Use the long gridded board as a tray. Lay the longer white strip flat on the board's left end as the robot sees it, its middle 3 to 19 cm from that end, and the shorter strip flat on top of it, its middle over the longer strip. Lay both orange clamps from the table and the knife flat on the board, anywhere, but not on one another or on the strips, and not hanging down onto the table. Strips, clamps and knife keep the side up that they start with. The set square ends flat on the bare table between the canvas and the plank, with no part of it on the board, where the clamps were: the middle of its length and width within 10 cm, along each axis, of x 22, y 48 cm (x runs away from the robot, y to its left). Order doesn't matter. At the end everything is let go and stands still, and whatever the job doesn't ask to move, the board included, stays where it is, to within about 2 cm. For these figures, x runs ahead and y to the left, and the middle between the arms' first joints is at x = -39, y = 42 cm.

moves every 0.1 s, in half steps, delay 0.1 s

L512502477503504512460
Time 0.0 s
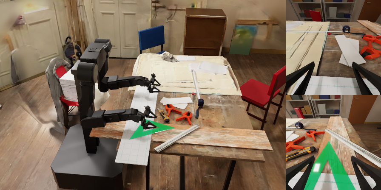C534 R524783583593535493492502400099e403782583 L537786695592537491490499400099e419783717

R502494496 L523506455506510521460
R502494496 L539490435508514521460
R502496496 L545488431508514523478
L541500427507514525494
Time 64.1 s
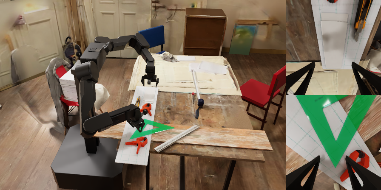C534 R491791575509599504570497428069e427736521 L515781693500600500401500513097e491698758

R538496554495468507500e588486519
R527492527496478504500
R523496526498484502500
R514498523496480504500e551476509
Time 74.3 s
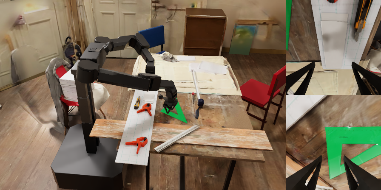C534 R552796632498600498561503579058e502705604 L515781693500600500401500513097e491698758

R480436462e500462403
R468446459504496500500
R472448459504496498500
R484458480506496499500
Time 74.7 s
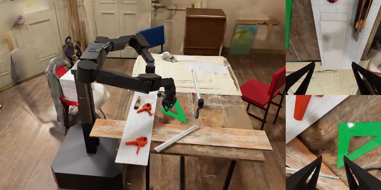C534 R547787623498600497562503579058e502699589 L515781693500600500401500513097e491698758

R500472498
R504484504
R504486504
R504486504
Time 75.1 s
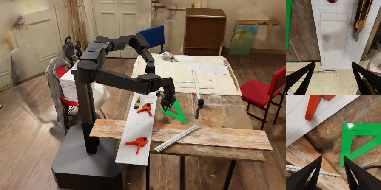C534 R546784621498600498561502579058e501697583 L515781693500600500401500513097e491698758

R506486503
R506488501
R504492502
hold
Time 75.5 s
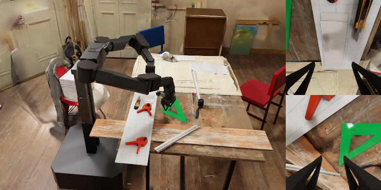C534 R546783621499600499561502580058e501696583 L515781693500600500401500513097e491698758

hold
hold
hold
hold
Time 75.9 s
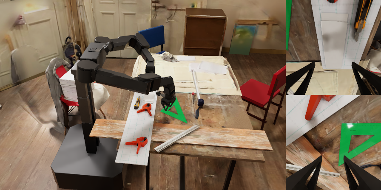C534 R546783622499600499561501580058e501696583 L515781693500600500401500513097e491698758

hold
hold
hold
hold
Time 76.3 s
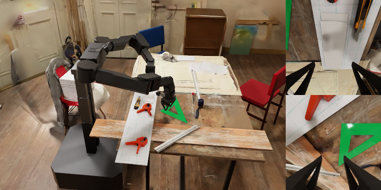C534 R546783622499600499561501580058e501696583 L515781693500600500401500513097e491698758

hold
hold
hold
hold
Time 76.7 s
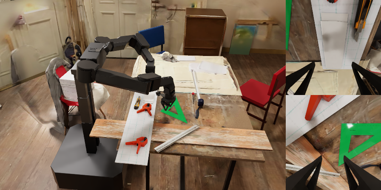C534 R546783622499600499561501580058e501696583 L515781693500600500401500513097e491698758

done
